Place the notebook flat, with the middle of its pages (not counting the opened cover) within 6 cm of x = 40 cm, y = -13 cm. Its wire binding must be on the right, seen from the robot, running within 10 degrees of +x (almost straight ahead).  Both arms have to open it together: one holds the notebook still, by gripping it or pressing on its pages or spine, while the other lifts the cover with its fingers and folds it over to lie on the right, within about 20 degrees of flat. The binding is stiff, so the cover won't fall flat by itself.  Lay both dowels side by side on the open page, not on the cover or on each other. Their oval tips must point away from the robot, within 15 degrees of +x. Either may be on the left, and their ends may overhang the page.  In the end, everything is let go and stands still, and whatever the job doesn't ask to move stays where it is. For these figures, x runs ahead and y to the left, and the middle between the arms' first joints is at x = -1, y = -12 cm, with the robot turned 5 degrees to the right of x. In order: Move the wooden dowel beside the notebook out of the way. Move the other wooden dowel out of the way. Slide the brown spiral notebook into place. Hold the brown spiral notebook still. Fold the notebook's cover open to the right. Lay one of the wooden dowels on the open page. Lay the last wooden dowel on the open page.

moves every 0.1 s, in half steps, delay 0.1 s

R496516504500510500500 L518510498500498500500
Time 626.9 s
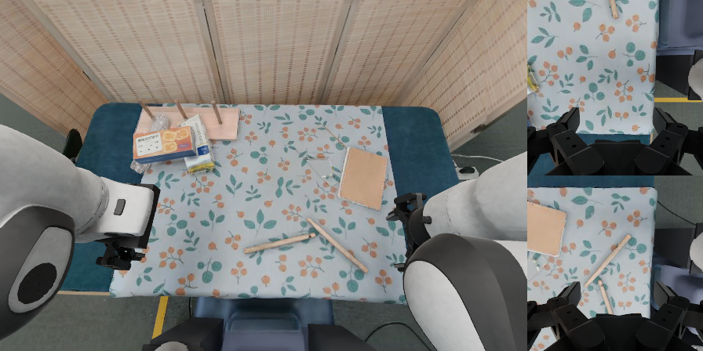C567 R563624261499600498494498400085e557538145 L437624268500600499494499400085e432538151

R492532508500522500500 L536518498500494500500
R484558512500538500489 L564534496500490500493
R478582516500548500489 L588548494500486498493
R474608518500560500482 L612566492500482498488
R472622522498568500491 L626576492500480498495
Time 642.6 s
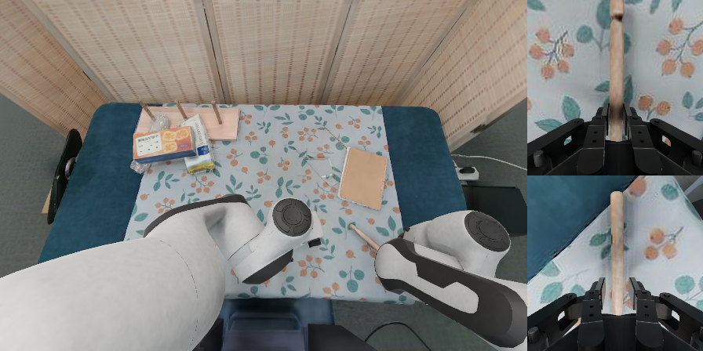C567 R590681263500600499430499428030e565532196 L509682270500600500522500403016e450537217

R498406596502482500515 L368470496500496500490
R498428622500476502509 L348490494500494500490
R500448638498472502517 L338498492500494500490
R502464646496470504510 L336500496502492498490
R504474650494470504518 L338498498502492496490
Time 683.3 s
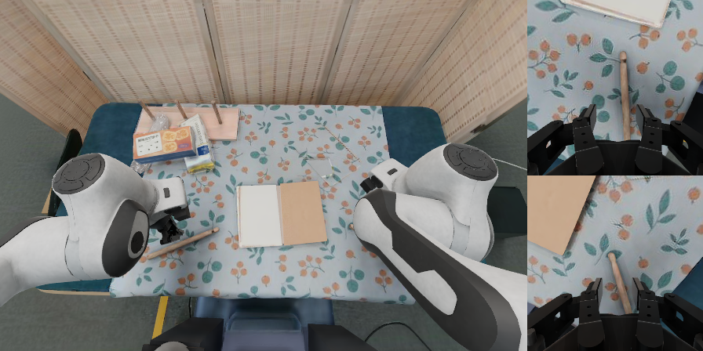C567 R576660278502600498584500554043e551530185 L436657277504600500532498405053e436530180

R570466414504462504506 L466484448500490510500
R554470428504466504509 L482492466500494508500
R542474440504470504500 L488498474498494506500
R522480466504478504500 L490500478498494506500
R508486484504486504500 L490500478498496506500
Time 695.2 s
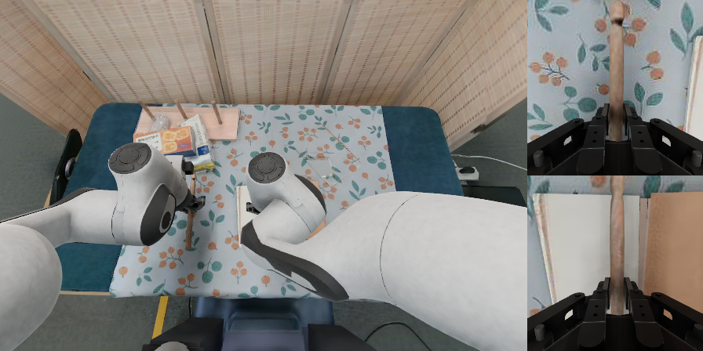C567 R501682292502600500600498504016e552542222 L442673293500600499600500504016e435532208

R486538514 L498496498
R484536514 L498496498
R484538512 L498496498
R484534512 L498496498
R486530512 L498496498
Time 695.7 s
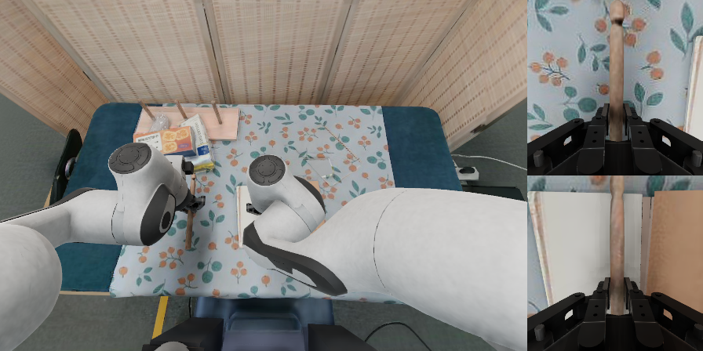C567 R501686292502600500600498504016e552543225 L442673293500600499600500504016e435532208

R486528512 L498496498
R486524514 L498496498
R486524512 L498496498
R486524512 L498496498
R488522510 L500498496
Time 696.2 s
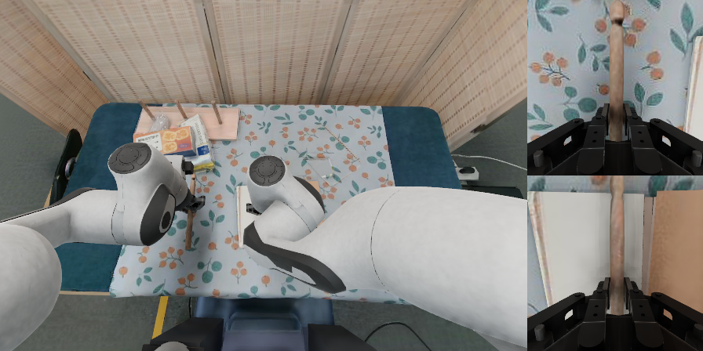C567 R501687293501600500600499504016e551544226 L442673293500600500600500504016e435532208

R490518508 L500498496
R494510506 L500500496
L500500496
R502496500 L500502496
R502496498 L500502496
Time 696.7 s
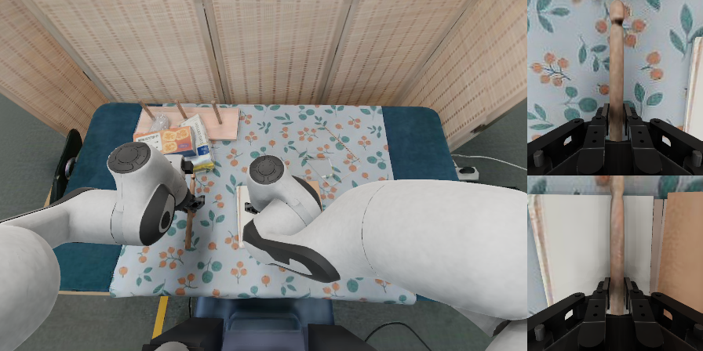C567 R499690294500600499600500504016e551546229 L442673293500600500600500504016e435532207

R502494498
R502494498
R502496498
R502496498
R502496498
R502496498
R502496498
R502496498
R502496498
R502496498
R502496498
R502496498
R502496496
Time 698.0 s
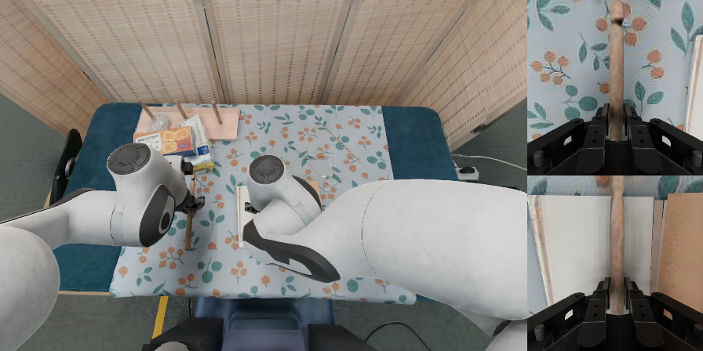C567 R499689294500600500600500504016e551546229 L442673292500600500600500504016e435532207

R504498496
R504498496500500500514
R504500494500500500513
R502500496500500500513
R502500498500500500505
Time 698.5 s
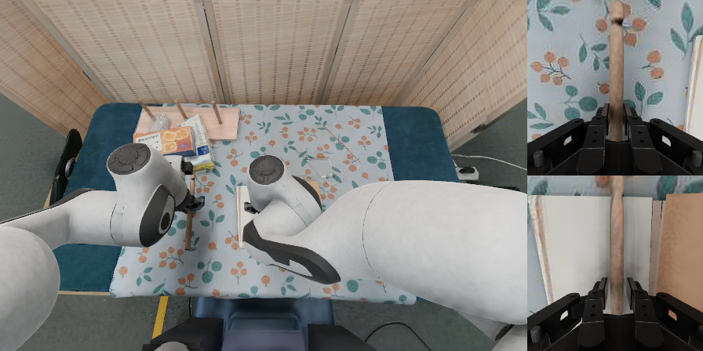C567 R499689294500600500600500504029e551546228 L442673293500600500600500504016e435532207

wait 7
R500480500
R500458500
R502430500
R506410494
R524400490
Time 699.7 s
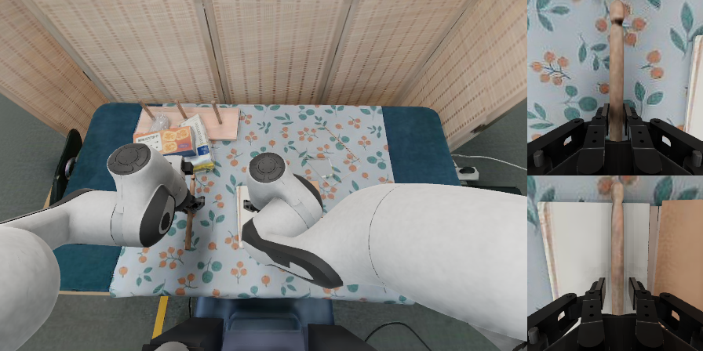C567 R499684295499600501600501504029e552544225 L442673292500600500600500504016e435532207

R540400486
R572406480496500498506 L520502500
R596414478496500498506 L540504500
R620422474496500498510 L570506500
R630424474496500498505 L592510502
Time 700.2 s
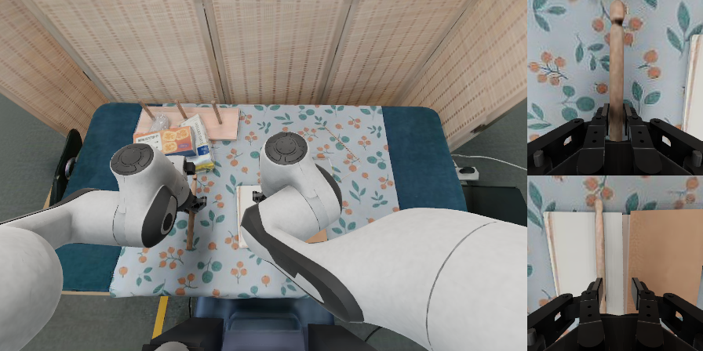C567 R509667295500600501600500504035e552536210 L444673292500600500600500503016e436532207

R634424472496500498509 L618514502
R632424472496500500505 L634518506
R622426474498500500508 L640522510
R612430474 L642524514
R592440476498498502506 L630526518
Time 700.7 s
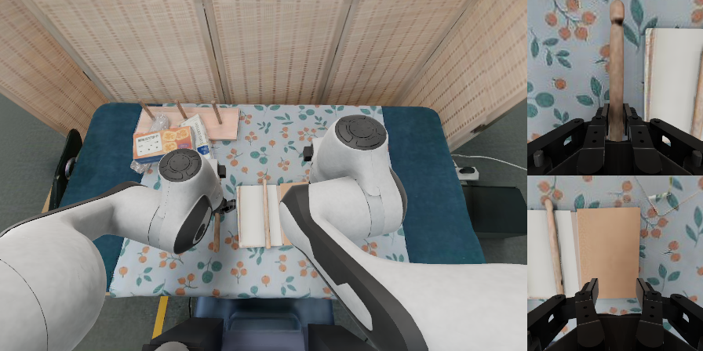C567 R538653293502600501600498503048e551531191 L468674291499600501600501503016e440533209

R574450478 L618528518
R542468482496498504500 L594536518
R514484486496498506500 L576542516496496498490
R494494488496498506500 L554550516
R488500490494498506500 L538556516
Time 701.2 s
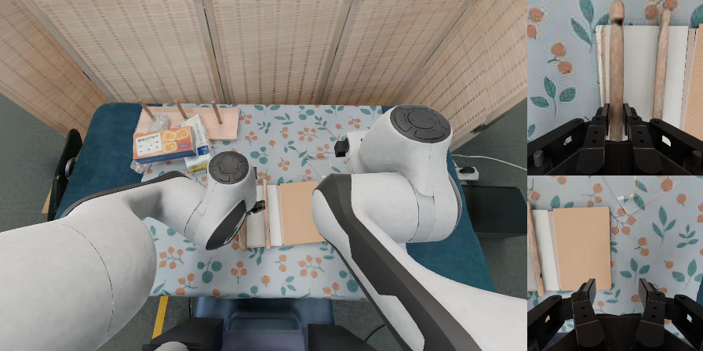C567 R549646291503600502600497503051e551530184 L484678291499600501600501503016e443536217

R488500490494498506500 L526554516
R488498492496498506500 L516552516
R488498494496498504500 L512542516
R492496498 L510534514
R494496500 L510528514
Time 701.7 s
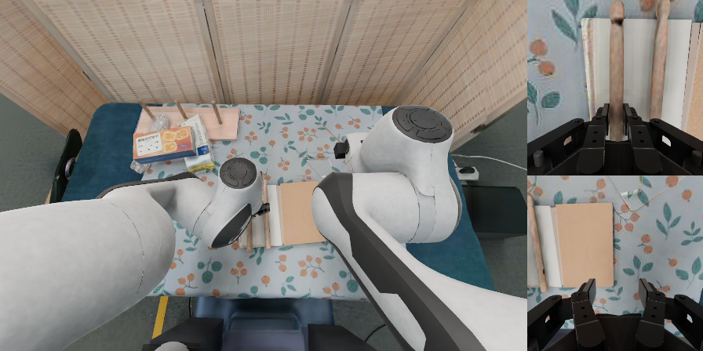C567 R548647290501600500600499504051e551530184 L486685291499600500600501503016e444539223

R494494502 L512524514
R496494504 L512524514
R496496504 L512526514
L512522514
L510518514
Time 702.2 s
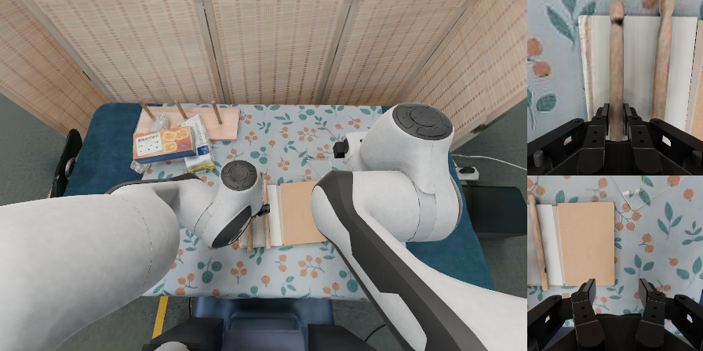C567 R547646290500600500600500504051e550530184 L486688291499600500600501503016e445540226

L510514514
L510512514
L510510514
L510510514
L510510512
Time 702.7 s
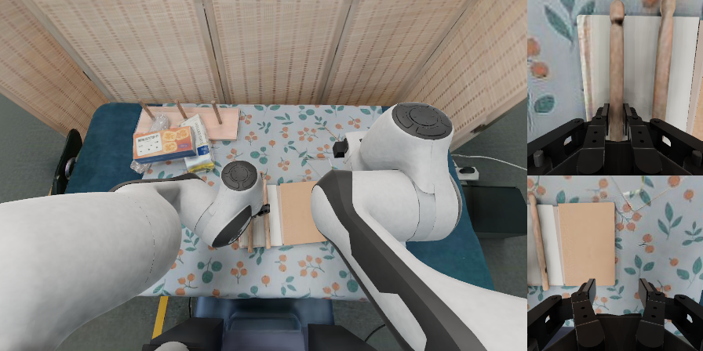C567 R547646290500600500600500504051e550530184 L486689292499600500600501503016e445541227

L506508508
L504506504
hold
hold
L498496498
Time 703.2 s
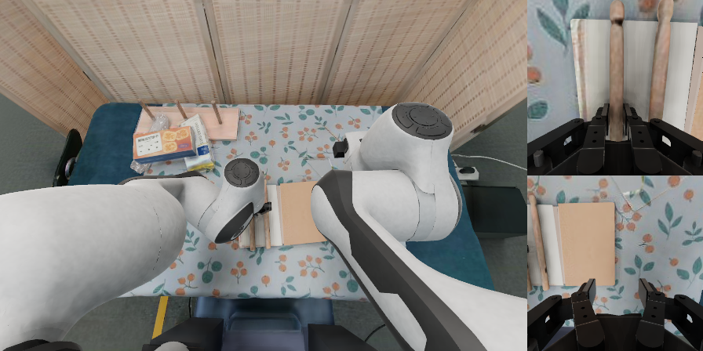C567 R547646290500600500600500504051e550530184 L487690293500600500600500504016e445542229

L498496498
L498496498
L498496498
L498496498
L498496498
L498496498
L498496498
L498496498
L498496498
L498496498
L498496498
L498496498
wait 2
L498500498500500500514
L498500498500500500513
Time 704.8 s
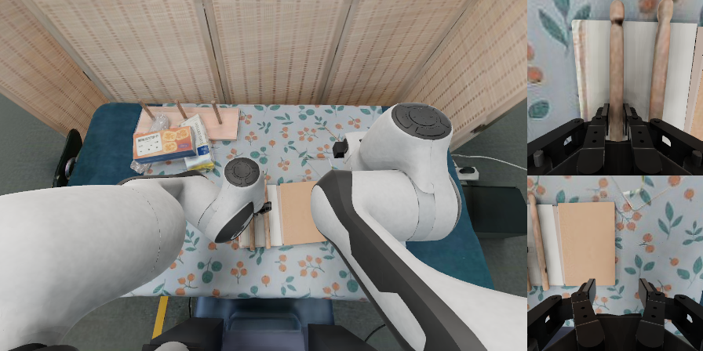C567 R547646290500600499600500504051e551530184 L487690293500600500600500504016e445542229

L498502498500500498513
L498502498
hold
hold
hold
hold
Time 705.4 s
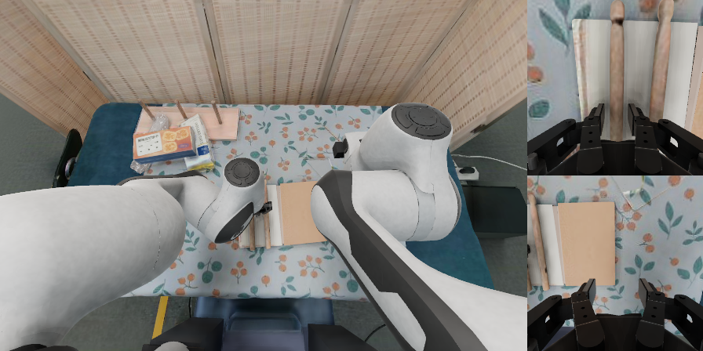C567 R547646290500600499600500504051e551530184 L487690293499600500600501504029e445542229

hold
hold
hold
L502480500
L504462498
